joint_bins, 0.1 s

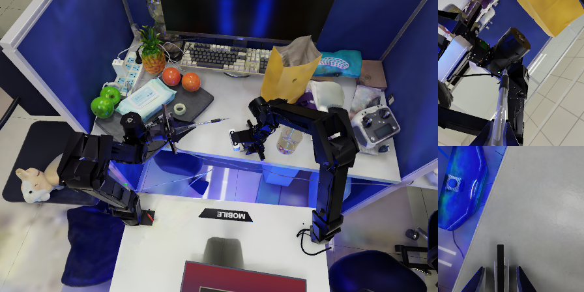R joints 32 114 75 -46 -19 -77, 289 -64 13, -13 31 -94, 94 33 -2, 23. L joints -2 84 18 65 69 -129, 275 135 177, 33 -94 0, 62 22 76, 8. Camera -176 14 894, 47 3 -88, 9 -100 1

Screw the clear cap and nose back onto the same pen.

128 128 128 128 128 129 0 128 128 128 128 128 128 0
